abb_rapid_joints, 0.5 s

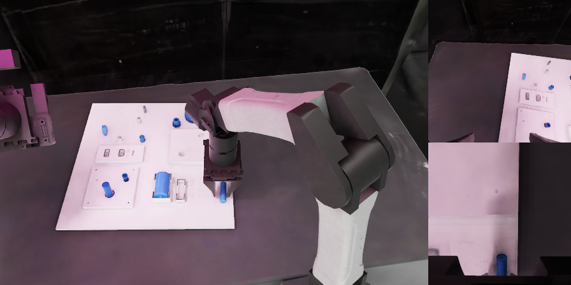R joints 25 106 72 -51 4 37, 276 -103 24, 9 -3 -100, -22 -98 1, 30. L joints -1 72 72 -42 -1 0, 336 244 220, 74 0 -67, -1 -100 -1, 74. Camera -124 0 706, 62 -13 -77, -20 -98 1
T_ROB_R: MoveAbsJ [25.1,105.9,71.6,-51.3,3.9,37.4], vmax, fine, tool0;
T_ROB_R: g_MoveTo 29.7;
T_ROB_L: MoveAbsJ [-1.1,72.4,71.6,-41.5,-0.7,-0.1], vmax, fine, tool0;
T_ROB_L: g_MoveTo 74.0;

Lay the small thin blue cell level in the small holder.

T_ROB_R: MoveAbsJ [24.5,106.0,71.7,-51.3,3.7,36.7], vmax, fine, tool0;
T_ROB_R: g_MoveTo 29.5;
T_ROB_L: g_MoveTo 73.8;
